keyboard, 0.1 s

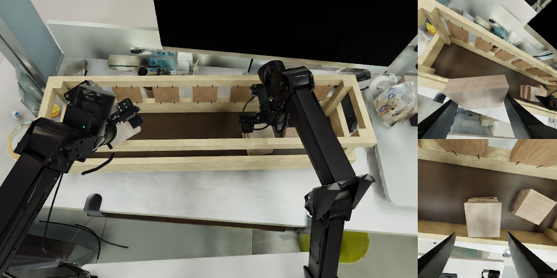R 181 730 415, -3 99 10, 98 1 17, 87. L -201 603 348, 3 79 62, 86 -33 38, 77. Camera 892, 3 89 46, 100 -3 0

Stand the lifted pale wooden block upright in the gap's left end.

L> a11 f4 s13 i2 e1 j2 x41
